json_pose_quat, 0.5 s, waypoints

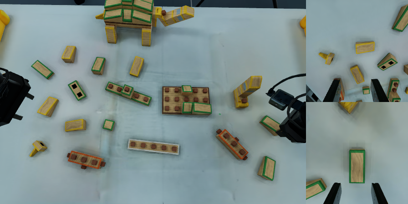R 254 -399 67, 0 0 -100, 70 -71 0, 47. L 279 333 152, 0 0 -100, 94 -34 0, 47. Camera 154 0 623, 29 0 -96, 2 -100 1
{"right": {"position": [0.254, -0.399, 0.067], "rotation": [0.000, -0.926, -0.378, 0.002], "gripper": 0.047}, "left": {"position": [0.279, 0.333, 0.152], "rotation": [0.001, 0.819, 0.574, 0.001], "gripper": 0.047}}

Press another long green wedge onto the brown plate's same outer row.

{"right": {"position": [0.254, -0.400, 0.026], "rotation": [0.000, -0.926, -0.377, 0.002], "gripper": 0.048}, "left": {"gripper": 0.048}}
